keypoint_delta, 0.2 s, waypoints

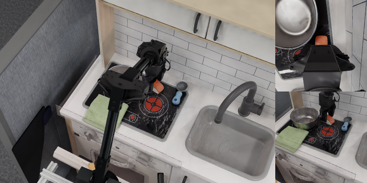R 69 1090 760, 0 100 0, 59 0 81, 47. Camera 1190, 1 83 55, 100 -2 0

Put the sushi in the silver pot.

R499510500497500496503500503
